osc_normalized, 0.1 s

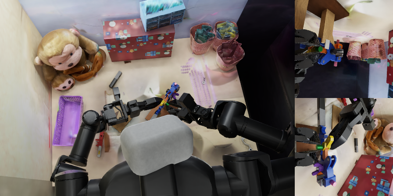R 380 -107 152, 53 52 -67, 73 -69 5, 14. L 408 -69 147, 25 -96 -15, 10 -13 99, 14. Camera 6 15 1266, 35 -2 -93, -10 -99 -2

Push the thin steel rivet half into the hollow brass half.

[0.000, 0.000, 0.000, 0.000, 0.000, 0.000, 1.00, 0.002, 0.003, -0.003, 0.000, 0.000, 0.000, 0.38]
